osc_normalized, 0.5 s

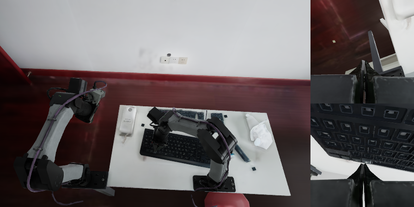R 158 -21 33, -15 25 -96, -16 -96 -22, 0. L 240 286 180, 30 -15 -94, -44 -90 1, 0. Camera -135 -7 988, 51 -1 -86, 3 -100 2

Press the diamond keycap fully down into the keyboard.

[-0.001, -0.002, -0.010, -0.010, 0.002, 0.000, 1.00, 0.000, 0.000, 0.000, 0.000, 0.000, 0.000, 1.00]
